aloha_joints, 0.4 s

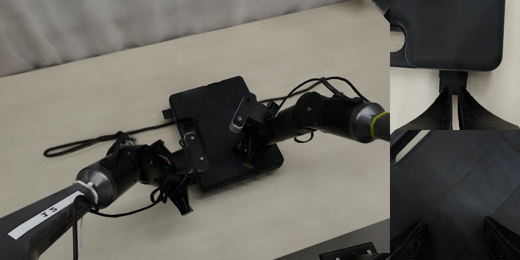R joints 12 100 -49 37 27 -67, 328 -147 73, 29 36 -89, 79 -62 0, 54. L joints -40 110 -61 -27 30 61, 268 9 53, 9 -35 -93, -98 -20 -2, 6. Camera 80 27 656, 45 -10 -89, -22 -98 0
[-0.695, 1.925, -1.059, -0.470, 0.528, 1.064, 0.06, 0.208, 1.741, -0.847, 0.649, 0.470, -1.175, 0.54]

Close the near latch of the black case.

[-0.697, 1.983, -1.024, -0.549, 0.461, 1.154, 0.05, 0.215, 1.794, -0.823, 0.642, 0.477, -1.175, 0.55]
